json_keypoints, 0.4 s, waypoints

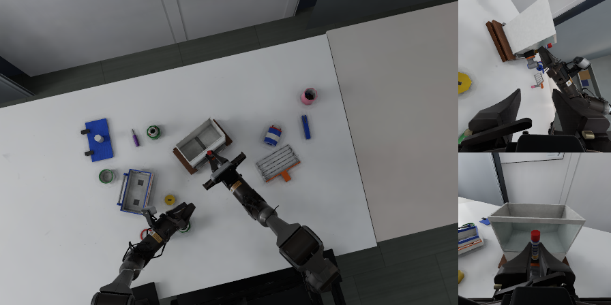R 442 -46 116, 85 43 -29, 46 -89 2, 13. L 299 64 115, 54 -79 -29, -17 -44 88, 60. Camera 237 -64 1499, 15 -3 -99, -22 -98 0
{"right": {"points": [339.3, -98.0, 151.1, 434.1, -31.4, 116.1, 449.2, -60.6, 116.7]}, "left": {"points": [234.2, 158.0, 150.0, 292.8, 46.0, 149.9, 306.2, 81.5, 79.6]}}

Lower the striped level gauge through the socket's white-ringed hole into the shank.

{"right": {"points": [338.2, -97.3, 142.9, 435.1, -33.4, 109.5, 447.6, -58.5, 109.5]}, "left": {"points": [234.3, 158.0, 150.3, 292.8, 45.8, 149.9, 306.1, 81.7, 79.4]}}
